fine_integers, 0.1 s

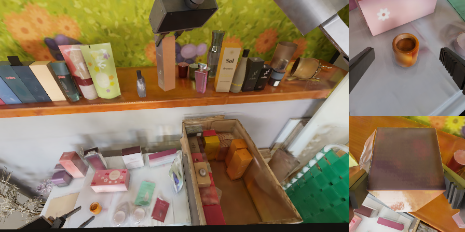R 689 21 572, 63 39 -67, 53 -85 -1, 49. L 326 339 66, 71 -38 -59, -47 -88 0, 66. Base. Head 0 41. Camera 143 -1 724, 75 -1 -67, -2 -100 0
68917,2126,57213,-25824,-7270,-11349,4940,32580,33894,6612,25425,-6291,12891,6635,0,0,0,-7,7195

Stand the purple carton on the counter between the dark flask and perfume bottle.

69677,2324,56289,-25842,-7229,-11330,616,32565,33901,6596,25426,-6287,12885,6688,-6,-5,1,0,7175
